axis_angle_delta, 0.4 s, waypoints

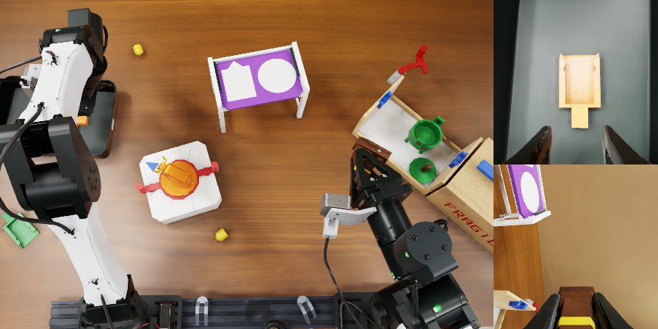R 243 -167 249, 95 28 -13, 15 -6 99, 24. L 423 391 91, -3 51 -86, 100 -2 -5, 36. Camera 29 22 903, 30 0 -95, -1 -100 0

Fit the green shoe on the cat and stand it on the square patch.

right position: 0.0 0.0 0.0; rotation: -0.42 0.90 -0.12 0.1; gripper: 0.7
left position: 0.2 -0.2 0.7; rotation: -0.12 -0.96 -0.23 0.9; gripper: 3.6
